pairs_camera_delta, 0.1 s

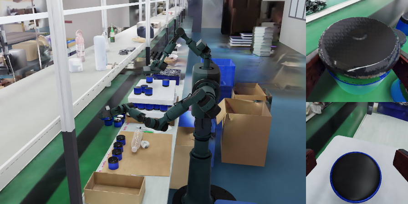R -30 -242 2473, -18 21 96, 98 -7 20, 76. L -344 95 2091, -49 17 85, 84 -18 52, 58. Camera 897, 0 -94 -34

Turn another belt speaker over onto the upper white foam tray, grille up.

R: position x=+0 y=+0 z=+0 grip=-1 | L: position x=+0 y=+0 z=+0 grip=-14
